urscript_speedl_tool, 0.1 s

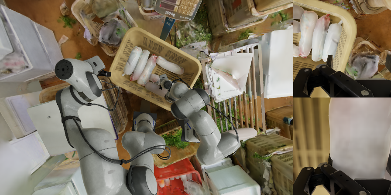R 174 1319 -80, -1 100 0, -44 0 -90, 82. L -277 764 17, 1 100 0, -98 1 20, 87. Camera 1051, 0 98 -18, 100 0 0

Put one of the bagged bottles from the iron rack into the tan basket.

speedl(in_tool([0.000, 0.014, 0.003, -0.01, 0.02, -0.03]), a=5) # right
rq_move(0) # right
speedl(in_tool([0.000, 0.000, 0.000, 0.00, 0.00, 0.00]), a=5) # left
rq_move(0) # left
